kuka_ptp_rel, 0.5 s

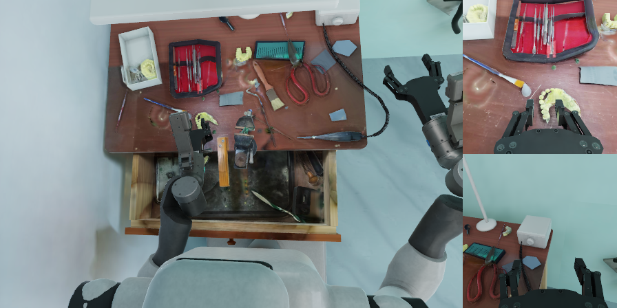R joints -6 18 30 -124 12 47 39, 467 -328 225, 93 26 -25, 27 -96 -1, 72. L joints 20 8 22 -128 -25 45 44, 396 164 38, 79 11 -60, 14 -99 0, 30. Camera 170 -70 973, 15 14 -98, 2 -99 -14

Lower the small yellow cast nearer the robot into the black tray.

L: PTP_REL {A1 -0.92, A2 -3.44, A3 0.14, A4 3.57, A5 -0.17, A6 0.55, A7 2.65}
L: GRIP(24.1)
